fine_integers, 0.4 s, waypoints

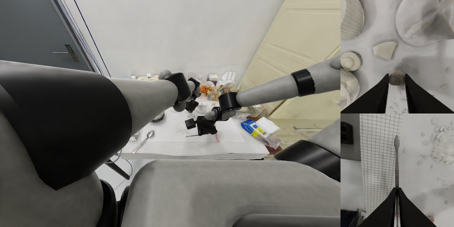R 366 -105 74, -2 15 -99, 99 16 1, 5. L 587 -84 35, 18 -20 -96, -66 -75 3, 27. Base. Camera 61 59 548, 69 0 -72, 1 -100 0
36588,-10535,7438,-19661,-23014,-1583,525,58664,-8370,3504,28032,-10587,3670,2662,0,0,0

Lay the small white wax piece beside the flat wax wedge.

36423,-10215,7425,-19499,-23032,-1640,0,58617,-8199,3225,28115,-10607,3670,1649,19,-19,5
